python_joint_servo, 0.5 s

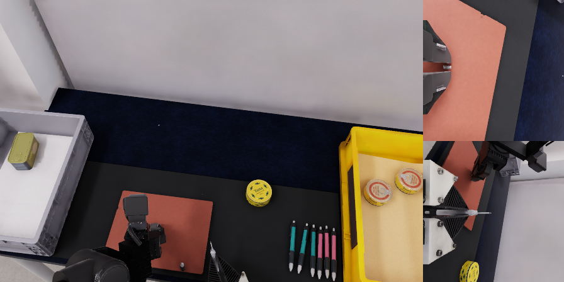R joints -2 -21 62 -62 -21 -34 -21, 421 14 89, 85 47 -24, 49 -87 0, 10. L joints -32 29 -75 -68 85 -1 46, 508 207 19, 62 15 -77, 24 -97 0, 13. Camera 167 -16 1001, 54 9 -83, 16 -99 0
right.servo_j([-0.032, -0.366, 1.089, -1.088, -0.369, -0.591, -0.362])
right.gripper.move(0.010)
left.servo_j([-0.563, 0.511, -1.308, -1.187, 1.477, -0.020, 0.800])
left.gripper.move(0.013)

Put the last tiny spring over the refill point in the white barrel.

right.gripper.move(0.000)
left.servo_j([-0.563, 0.509, -1.312, -1.183, 1.475, -0.021, 0.800])
left.gripper.move(0.000)
